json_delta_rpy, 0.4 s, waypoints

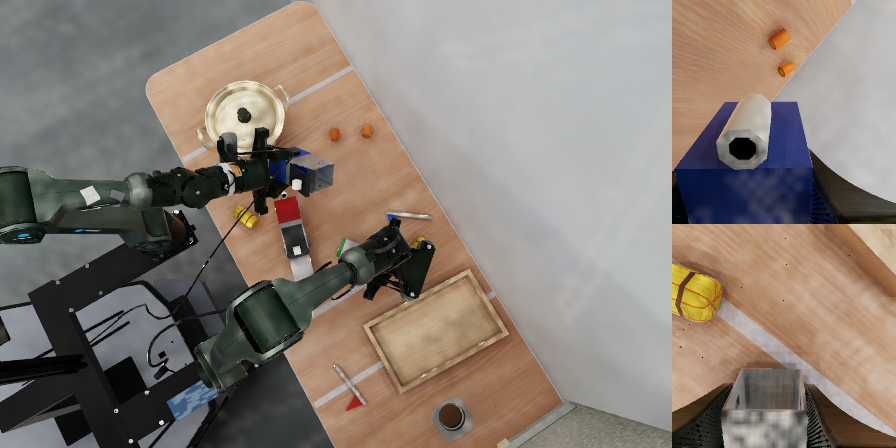R 361 -127 35, 3 2 -100, -77 -64 -3, 42. L 292 115 142, 84 -5 -55, 45 64 63, 48. Camera 213 -201 1102, 10 18 -98, 87 -49 0

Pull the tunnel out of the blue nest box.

{"right": {"position": {"x": -5.3, "y": -3.7, "z": -11.6}, "rotation": {"roll": -0.7, "pitch": 1.4, "yaw": 0.0}, "grip": 0.68}, "left": {"grip": 0.03}}
